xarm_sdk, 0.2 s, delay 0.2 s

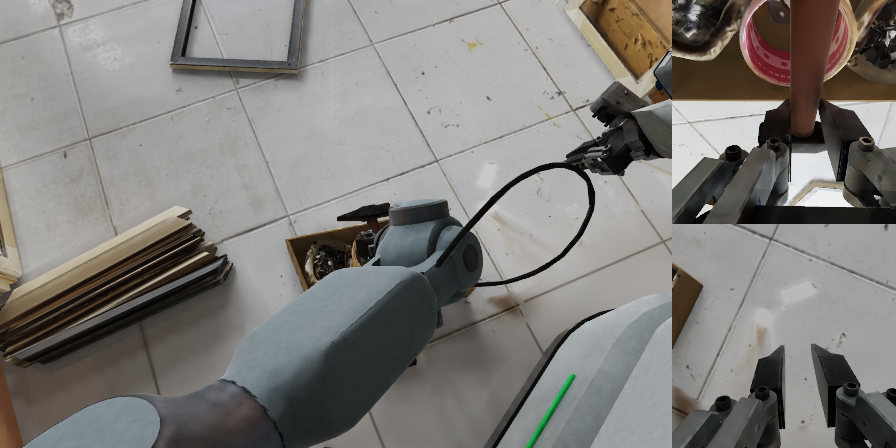R 184 -368 182, 42 -2 -91, -5 -100 0, 19. L 348 -118 107, 34 -28 -90, 64 77 0, 19. Camera 219 147 864, 23 -30 -93, -78 -62 0
right.set_servo_cartesian([183.6, -367.6, 182.2, -179.9, -25.0, -2.6])
right.set_gripper_position(158)
left.set_servo_cartesian([347.9, -118.0, 106.7, 179.9, 25.9, 140.1])
left.set_gripper_position(157)

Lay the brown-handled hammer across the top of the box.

right.set_servo_cartesian([183.7, -367.6, 182.2, -179.8, -25.0, -2.6])
right.set_gripper_position(169)
left.set_servo_cartesian([348.7, -122.9, 107.4, 180.0, 26.6, 139.6])
left.set_gripper_position(0)
